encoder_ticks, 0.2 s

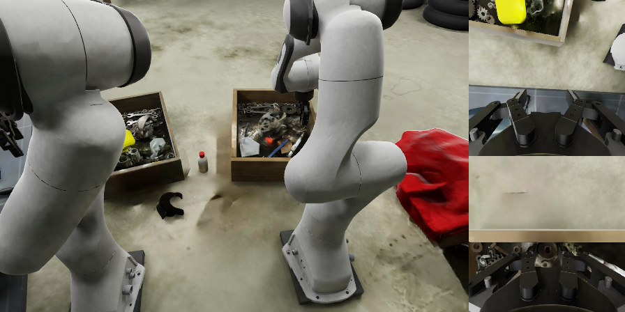R joints 5 24 -17 -127 -5 150 47, 537 -426 73, -2 -16 -99, -99 15 0, 37. L joints 69 -36 -32 -154 -21 120 78, 292 503 273, 0 0 -100, -94 -34 -1, 70. Camera -356 -4 794, 70 -10 -71, -14 -99 0
2101,2318,1859,604,1996,3755,2587,37,2831,1636,1689,300,1811,3415,2938,70

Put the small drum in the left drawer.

2107,2322,1854,606,1991,3755,2594,0,2831,1636,1689,300,1811,3415,2938,70
